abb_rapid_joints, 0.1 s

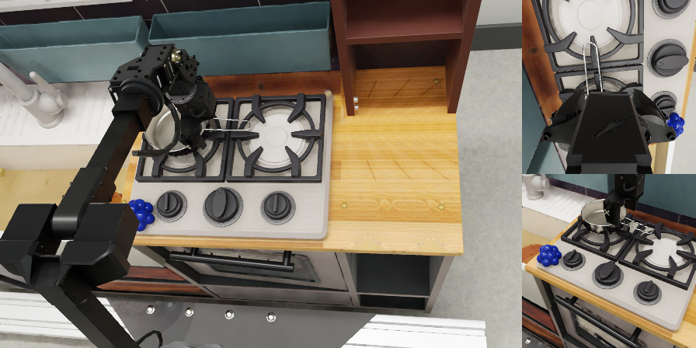R joints 1 18 6 0 67 97, 351 9 87, 0 0 -100, -99 10 0, 53. Camera 3 -249 717, 38 23 -89, 9 -97 -22
MoveAbsJ [1.1,18.1,6.0,0.4,66.8,96.8], vmax, fine, tool0;
g_MoveTo 53.3;

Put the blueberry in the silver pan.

MoveAbsJ [9.1,10.6,16.5,0.2,63.3,105.4], vmax, fine, tool0;
g_MoveTo 53.6;
